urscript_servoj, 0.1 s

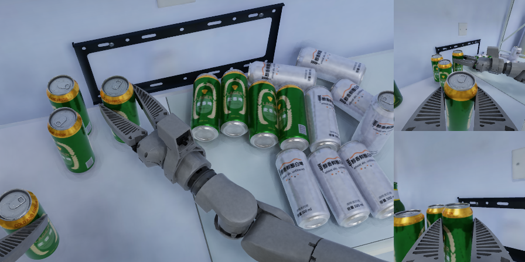R joints -55 -18 -75 -76 35 21 -12, 567 248 140, 67 74 3, 74 -67 -2, 69. L joints 155 0 -52 -146 -32 14 -48, 283 345 187, 86 -32 -40, -34 -94 2, 71. Camera 24 36 826, 57 6 -82, 10 -100 0
servoj([-0.9662, -0.3098, -1.3127, -1.3310, 0.6166, 0.3658, -0.2145]) # right
rq_move(108) # right
servoj([2.7065, 0.0053, -0.9076, -2.5465, -0.5570, 0.2494, -0.8319]) # left
rq_move(105) # left

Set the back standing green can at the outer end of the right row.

servoj([-0.9518, -0.2447, -1.3048, -1.2326, 0.6176, 0.3987, -0.1872]) # right
rq_move(193) # right
rq_move(192) # left
